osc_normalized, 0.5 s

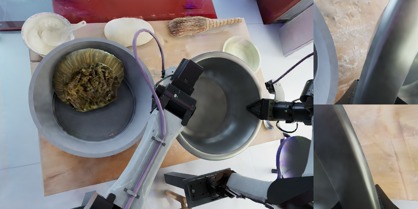R 242 -357 207, 32 27 -91, -13 -94 -32, 18. L 306 -69 215, 17 -35 -92, -28 -91 29, 18. Camera 177 174 860, 18 -29 -94, -20 -95 25

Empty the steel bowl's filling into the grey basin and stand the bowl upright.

[-0.217, -0.160, -0.355, 0.117, 0.282, -0.157, 1.00, -0.037, -0.230, -0.355, 0.074, 0.272, -0.173, 1.00]
